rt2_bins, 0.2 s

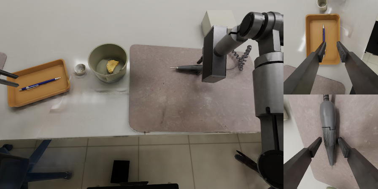R 618 -294 25, 30 -4 -95, -95 13 -30, 41. L 531 355 115, 14 -37 -92, -94 -33 -1, 26. Camera 269 -41 555, 41 -3 -91, -4 -100 1

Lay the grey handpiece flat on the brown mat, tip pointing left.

0 128 128 137 128 128 128 144 128 128 128 128 128 128 182
